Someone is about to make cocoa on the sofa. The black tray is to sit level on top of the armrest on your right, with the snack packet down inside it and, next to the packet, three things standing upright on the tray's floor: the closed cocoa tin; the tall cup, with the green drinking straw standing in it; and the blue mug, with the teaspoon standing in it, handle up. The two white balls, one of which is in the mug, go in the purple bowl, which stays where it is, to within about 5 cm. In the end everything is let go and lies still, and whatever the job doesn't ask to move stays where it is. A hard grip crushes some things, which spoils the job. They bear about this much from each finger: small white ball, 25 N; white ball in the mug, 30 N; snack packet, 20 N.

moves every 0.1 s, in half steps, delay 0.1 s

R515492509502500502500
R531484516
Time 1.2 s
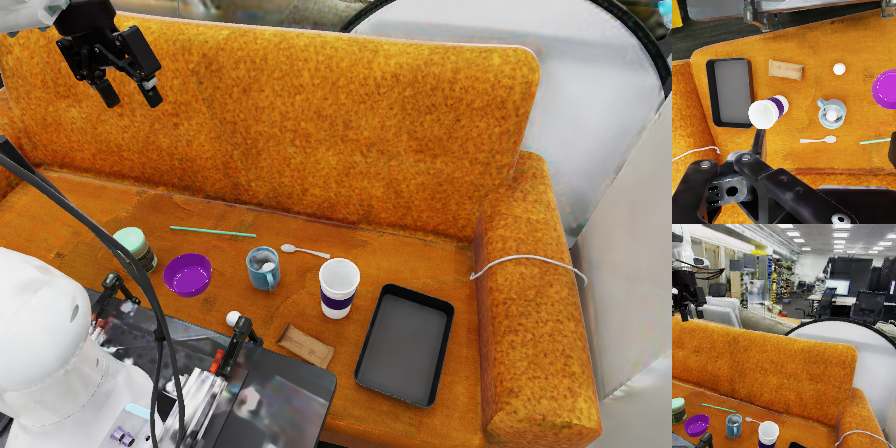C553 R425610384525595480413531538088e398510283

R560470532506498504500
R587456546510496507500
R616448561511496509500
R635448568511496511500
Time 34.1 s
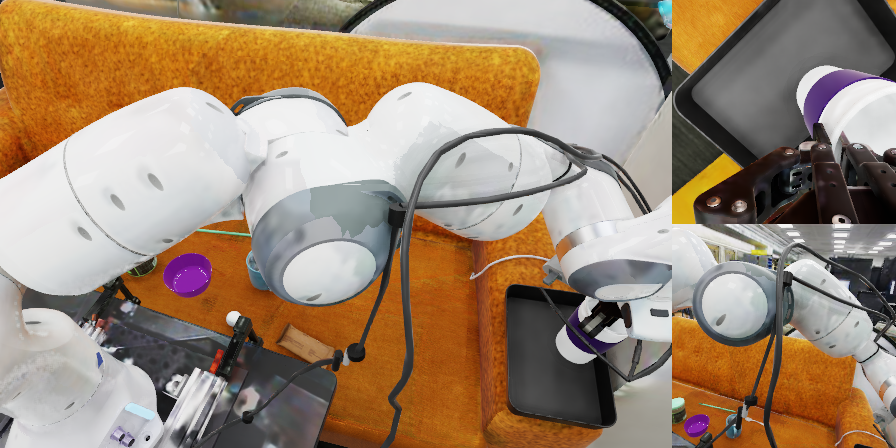C553 R605686337509599507580488558008e490575317

R506518502500500494492
R506518502502500494492
R508518503503500492492
R506520502501498492492
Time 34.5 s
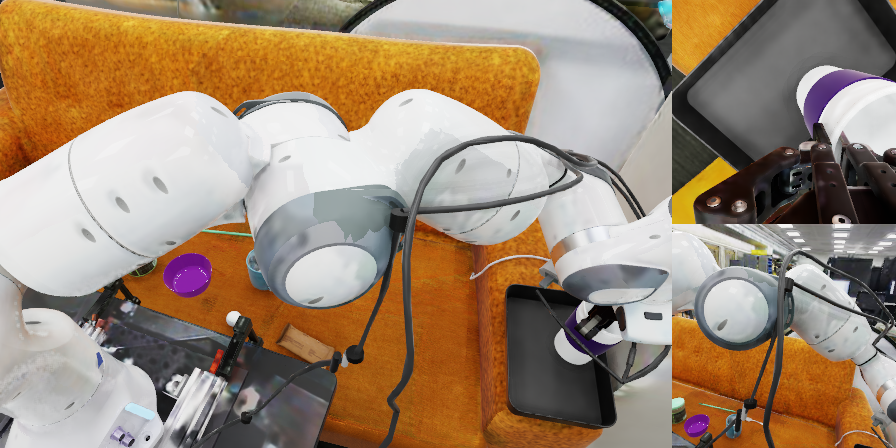C553 R605688337510599508581487558008e490576317

R506520500500498494492
R504518500500498494492
R504518500500498494492
R506518500500498494492
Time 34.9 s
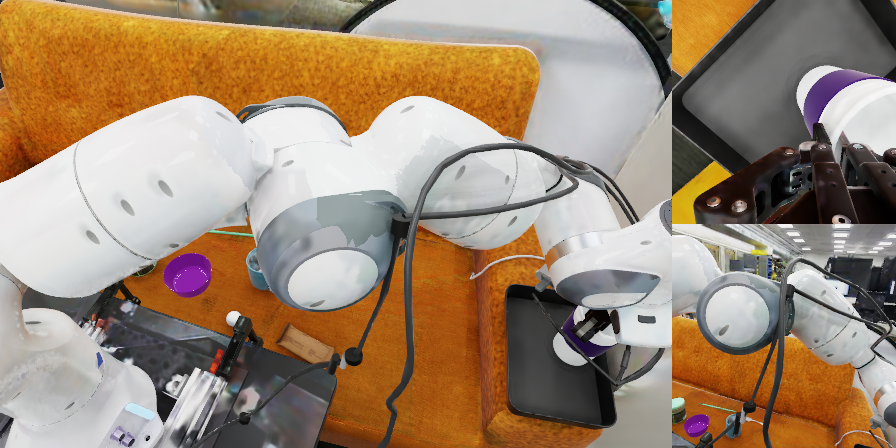C553 R605691337511599508581487558008e490578317

R506518500500498494492
R506516500500498494492
R508514501
R508514501
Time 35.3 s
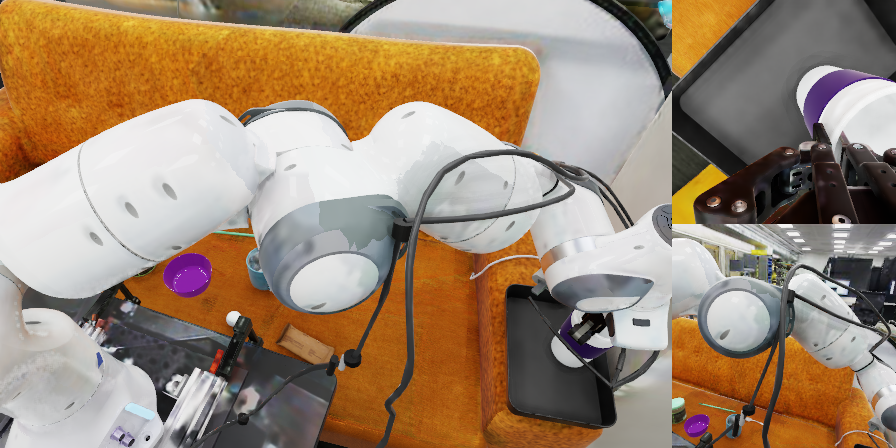C553 R605693337512599508581486558008e490579318

R508514501
R508518501
R508518501
R508516501
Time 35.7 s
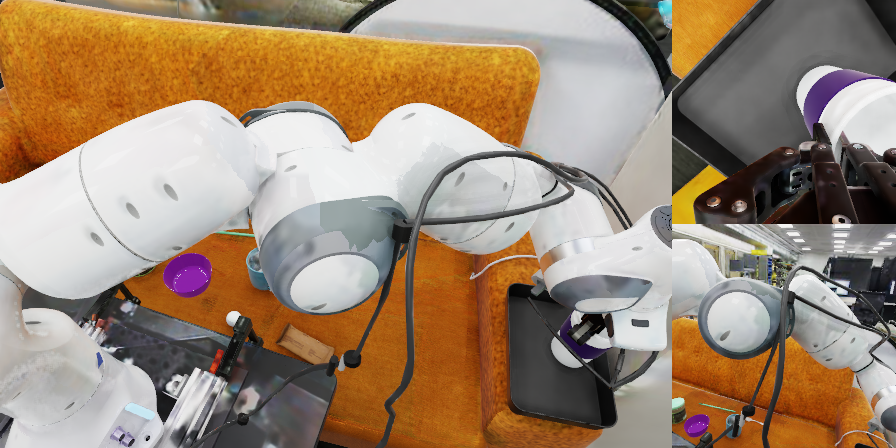C553 R605694337512599508581486558008e490579318

R506514500
R506514500
R500500500500500500492
R500500500
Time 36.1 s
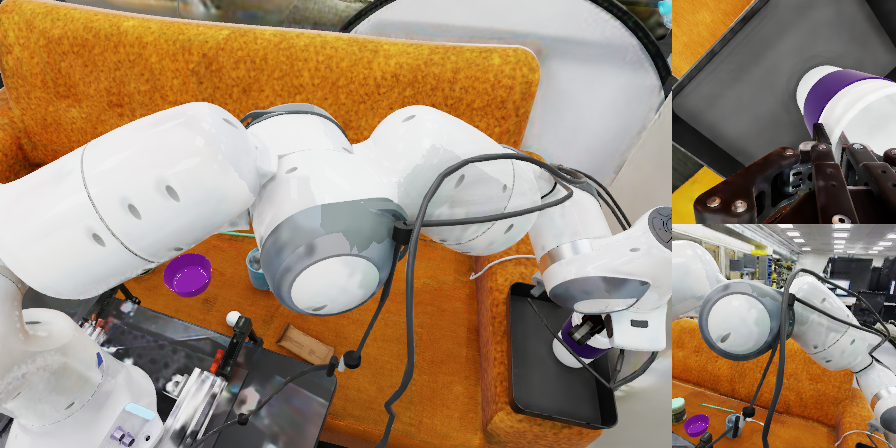C553 R606694337513599508580485557008e490580318

hold
hold
hold
hold
R498500500500500500518
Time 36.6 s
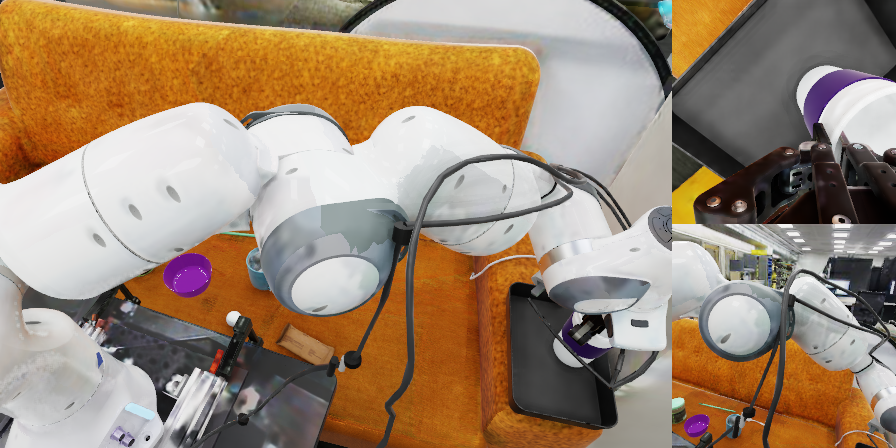C553 R606694338513599508580485557008e490580318

R498500500500500500518
R498500500500500500518
R498498500500500500508
R500496500
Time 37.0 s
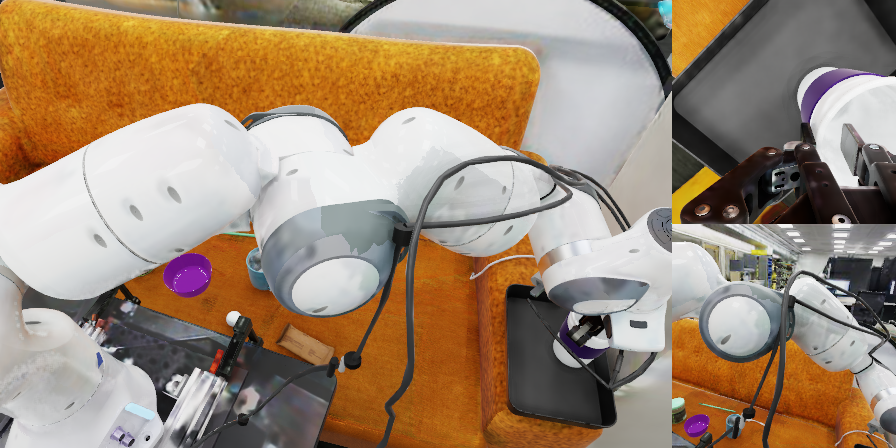C553 R606695337513599508581485557026e490580318

R500494500
R500494500
R500494500
R500496498
R498496498
R498496498
R498496498
R498496498
R498496498
hold
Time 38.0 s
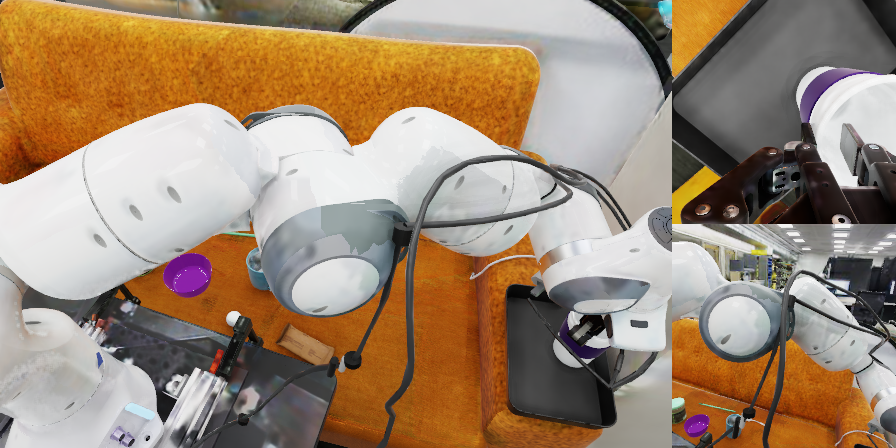C553 R606694338513599508581485557025e490580318

hold
R496500498
R496502498
R496502498
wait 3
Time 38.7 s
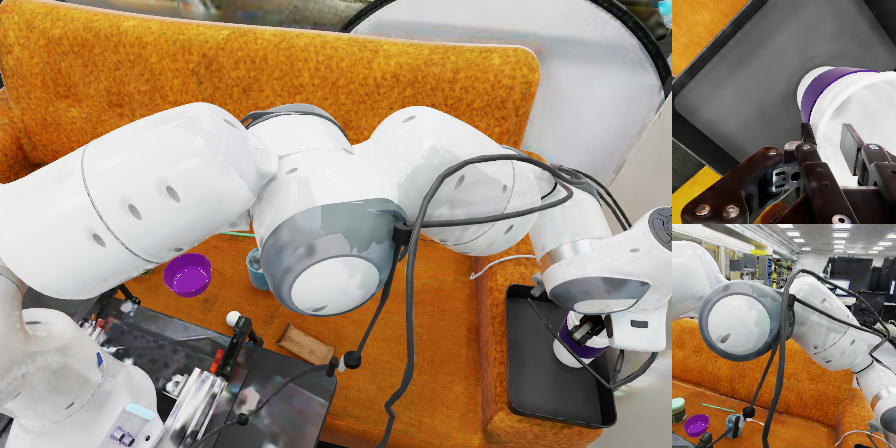C553 R606694337513599508581485557025e490580318

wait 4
R500486500
R500470500
R500446502
R496428502
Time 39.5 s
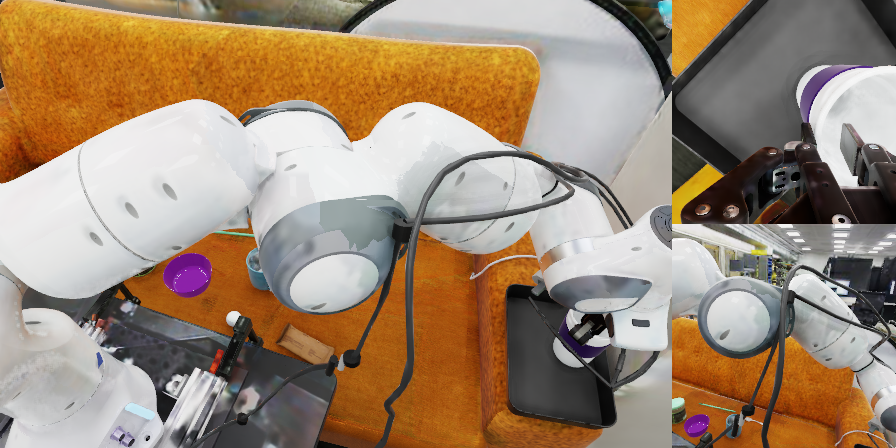C553 R606692337513599508581484557025e490578318

R476432502500496504500
R456444505499494508500
R411488512501490514500
R376526517501488518500
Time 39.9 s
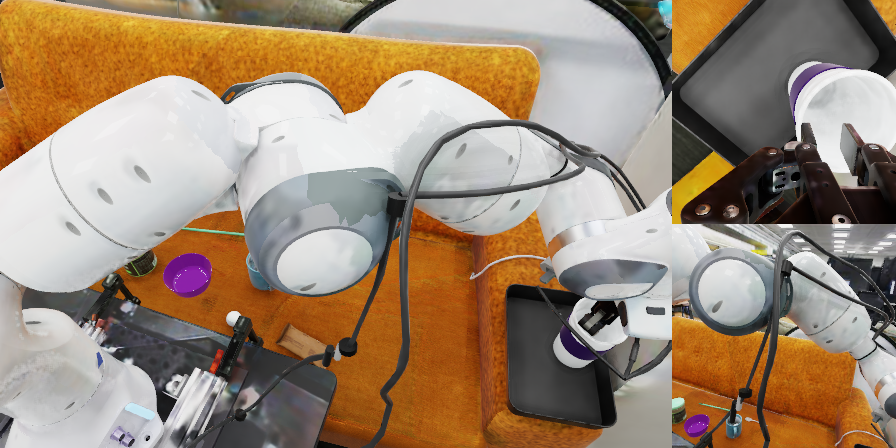C553 R605683338514599509580484558025e488570318

R346556527502484522500
R331568534505482520500
R326566543507482521540
R324558547509482519540
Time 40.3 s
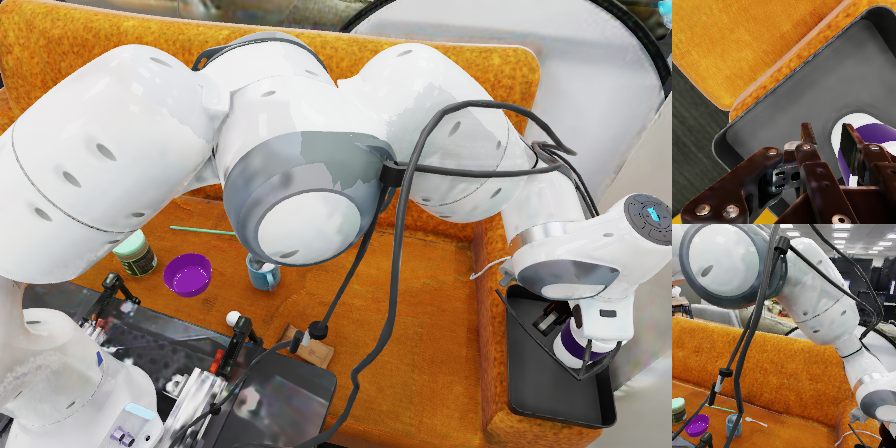C553 R582693342501599511576492564028e485561319

R326548551509480519538
R327542556509480519528
R331540558509482519519
R335540560509482517509
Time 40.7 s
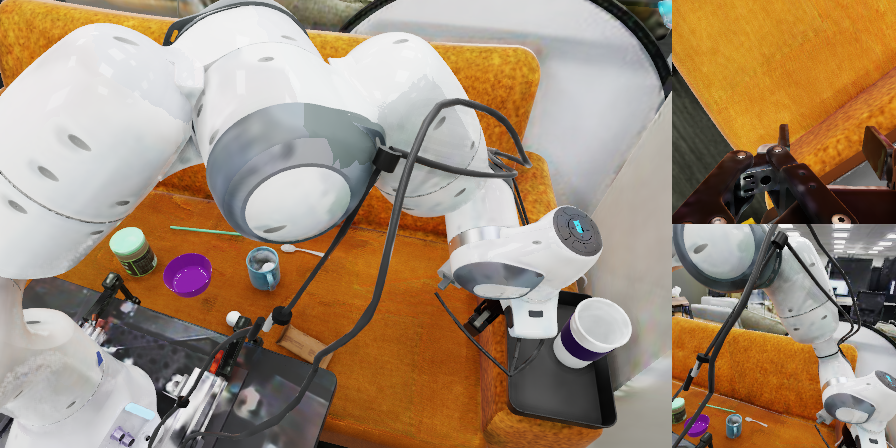C553 R559701349490598515571497570061e483556320

R339544556509482517500
R342548551509482517500
R347554541511482517500
R351560531511482515500
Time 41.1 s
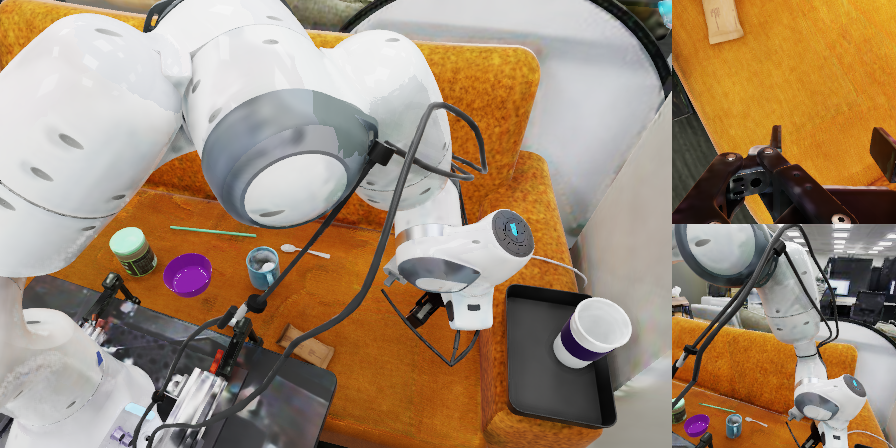C553 R533709357478596517565501576066e481554322

R358570518513484515500
R363582508513484517500
R368598494515486517500
R373610485515486517500
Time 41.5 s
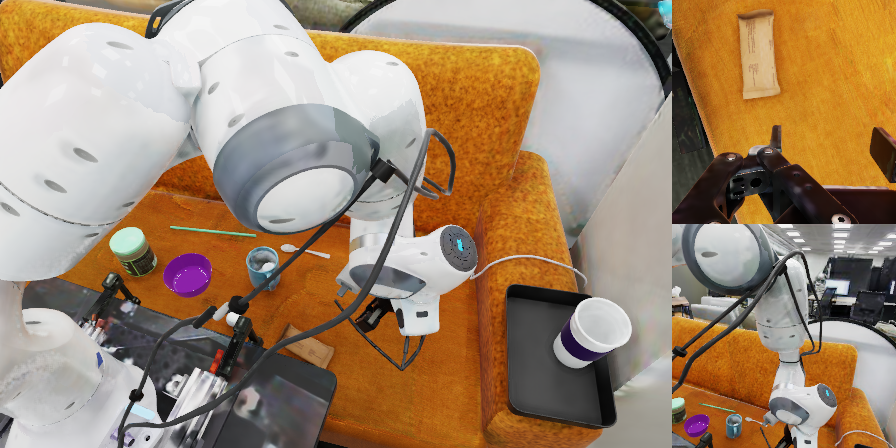C553 R509719360468593519557503582066e482557322

R383618481515486515500
R389624482515488515500
R418618496513492511500
R443610508512496507500
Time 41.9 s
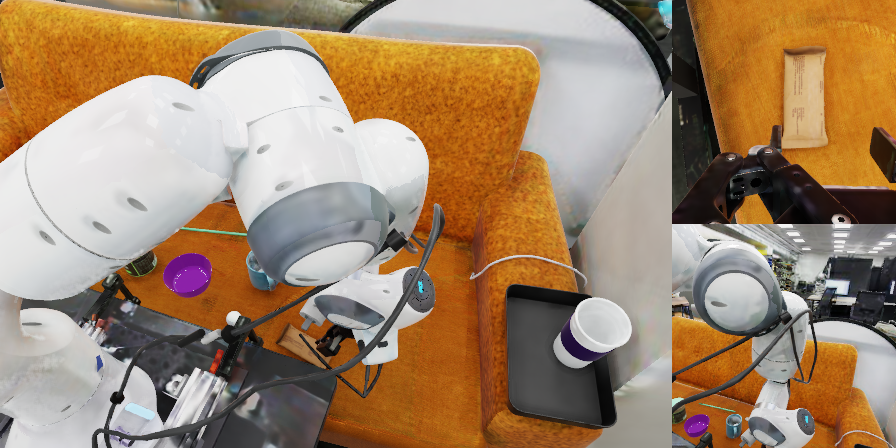C553 R489734354458588520549504587066e488567318

R476594520508500503500
R500580526506500498500
R514558527506502498500
R518540523
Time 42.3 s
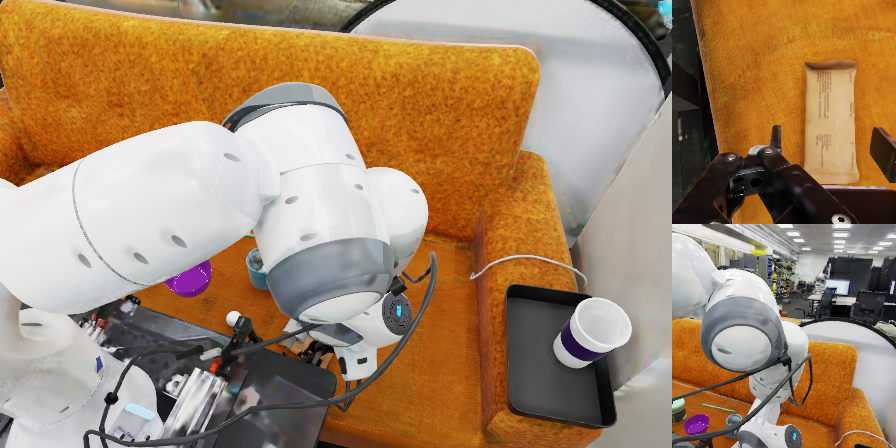C553 R480746354455587522548503588066e490579317

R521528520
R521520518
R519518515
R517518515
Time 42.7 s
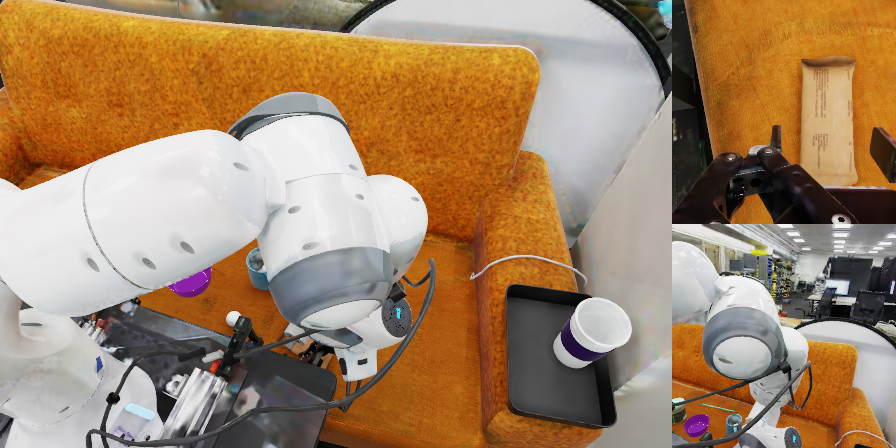C553 R482747355455587522548502588066e491581317

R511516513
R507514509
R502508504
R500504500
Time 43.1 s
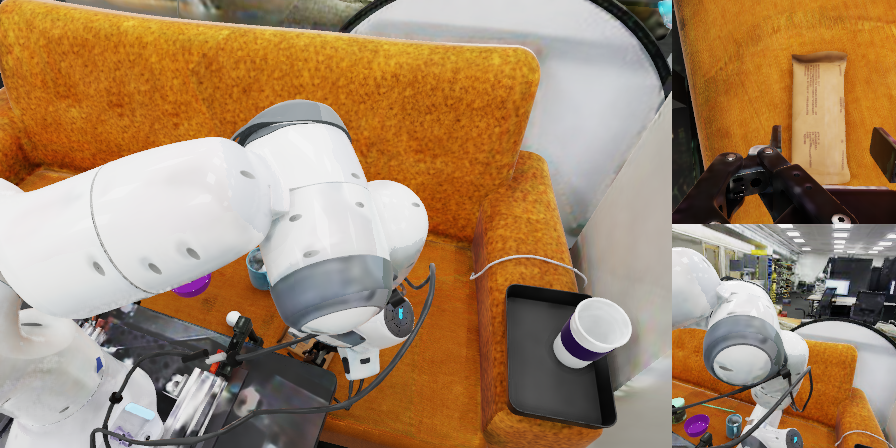C553 R483749356456587524549501587066e491583316

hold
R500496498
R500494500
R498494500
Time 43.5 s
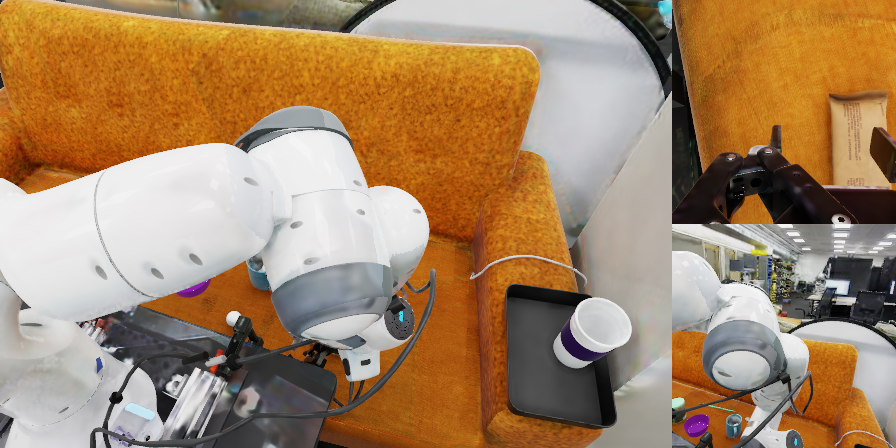C553 R483750356456586524549500587066e491584316

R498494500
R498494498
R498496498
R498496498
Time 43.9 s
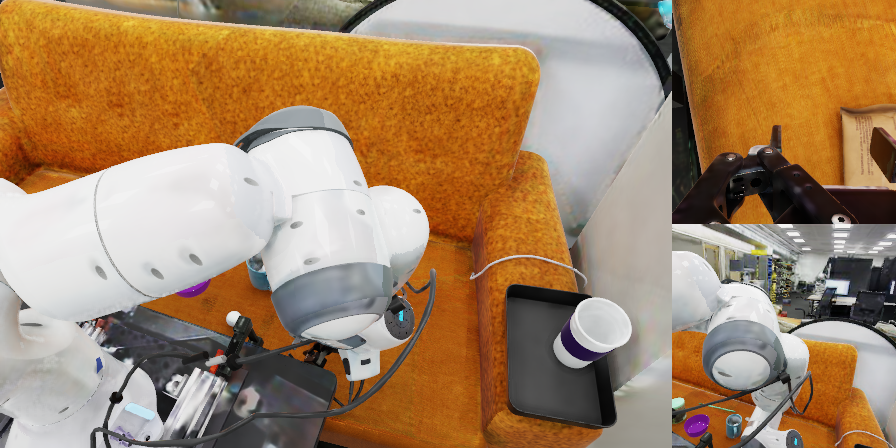C553 R483750357456586524549500587066e491584316

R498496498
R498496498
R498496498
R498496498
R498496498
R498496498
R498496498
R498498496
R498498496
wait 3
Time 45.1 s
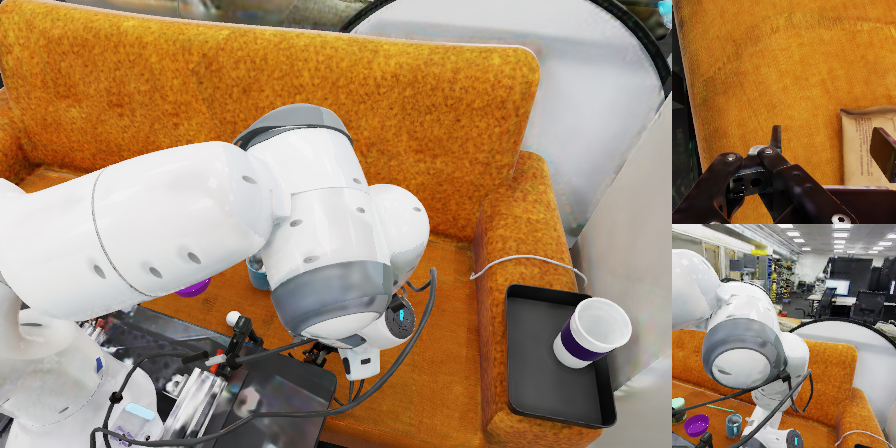C553 R483749357456586524549500587066e491584316

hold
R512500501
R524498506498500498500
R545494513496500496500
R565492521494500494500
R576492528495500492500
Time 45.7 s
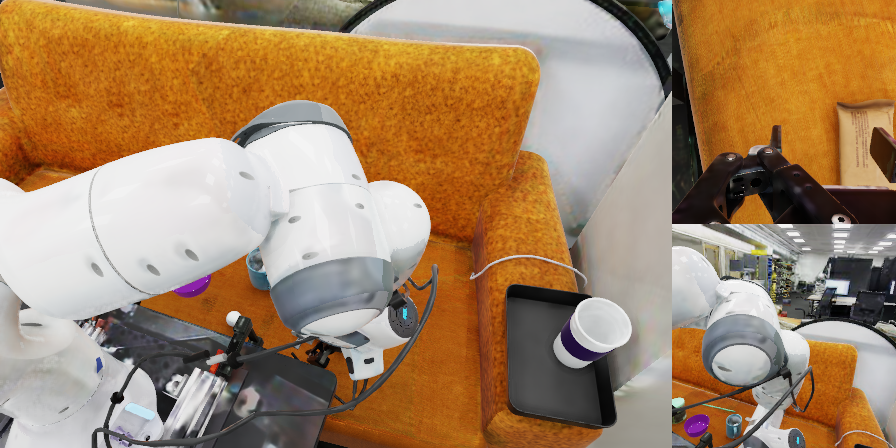C553 R486748357457587524548500587066e491582316

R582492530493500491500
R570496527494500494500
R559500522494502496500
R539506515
